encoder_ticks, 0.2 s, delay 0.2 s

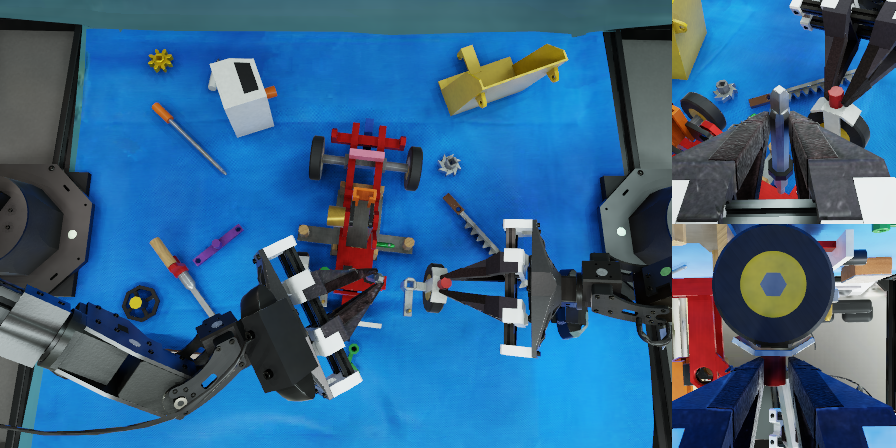R joints 32 -7 64 57 -41 150, -80 -124 105, 9 89 -44, -99 11 2, 12. L joints -30 13 23 -84 -56 65, -86 -22 187, 47 -85 -24, -88 -45 -14, 10. Camera -136 20 657, 23 -1 -97, 1 -100 1
2408,1965,2771,2694,1584,3756,12,1709,2191,2312,1093,1412,2783,10

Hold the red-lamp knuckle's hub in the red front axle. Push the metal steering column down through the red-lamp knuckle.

2396,2037,2743,2689,1585,3760,0,1708,2252,2236,1037,1345,2713,0
